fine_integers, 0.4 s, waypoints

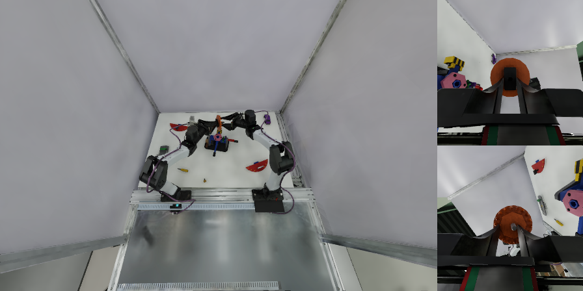R 426 -14 273, 46 87 -19, -43 3 -90, 42. L 409 37 270, 85 -53 -6, -3 -17 99, 29. Camera -146 2 970, 49 1 -87, -1 -100 -2
42614,-1369,27276,-15909,7607,-623,4168,40885,3703,26995,15550,7118,8904,2902

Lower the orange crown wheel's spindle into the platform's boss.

40615,-4602,27558,-15956,7645,-562,4126,40820,3785,27761,15258,7004,9045,20
